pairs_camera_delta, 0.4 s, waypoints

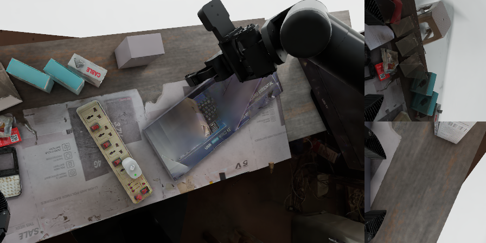R 50 -139 749, -38 -3 93, 75 -59 29, 82. L -384 113 478, -17 -81 56, 93 5 35, 105. Camera 732, 33 -1 -94

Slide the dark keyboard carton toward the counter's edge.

R: position x=+15 y=-11 z=+5 rotation rx=+0.2 ry=+1.0 rz=+0.0 grip=+1
